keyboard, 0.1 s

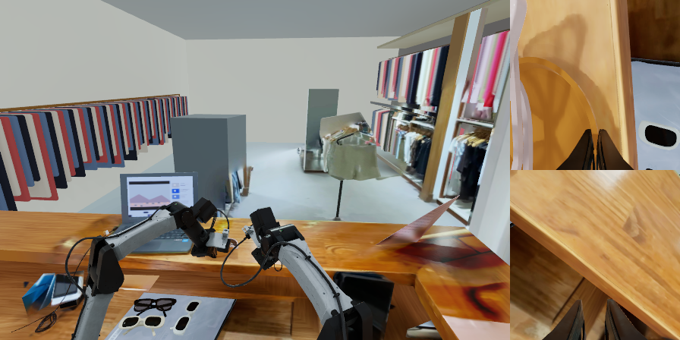R 50 523 752, 4 66 75, 77 -49 40, 16. L -151 595 853, 36 87 34, -16 42 -90, 6. Camera 852, 0 30 95, 100 0 0

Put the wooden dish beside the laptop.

L> r1 x4
